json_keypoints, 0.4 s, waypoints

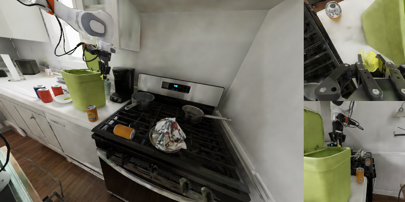R 566 1 277, -6 18 -98, 29 94 16, 35. Camera 139 -589 438, 82 37 -44, 46 -88 10
{"arm": {"points": [573.4, -21.6, 394.3, 558.3, -25.5, 272.1, 574.1, 26.8, 281.0]}}

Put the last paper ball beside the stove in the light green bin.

{"arm": {"points": [518.0, 64.2, 461.8, 519.2, 63.6, 341.4, 523.1, 83.1, 343.0]}}
